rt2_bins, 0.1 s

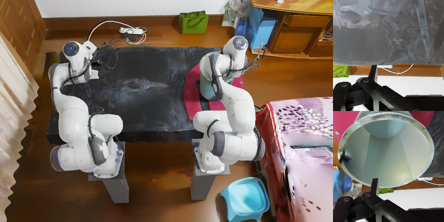R 349 -359 402, 47 2 -88, 2 100 3, 88. L 346 358 406, 49 -2 -87, -1 100 -2, 88. Camera -720 10 1599, 54 -4 -84, -5 -100 1

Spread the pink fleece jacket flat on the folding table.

0 128 128 128 128 128 128 37 129 122 125 128 130 127 52
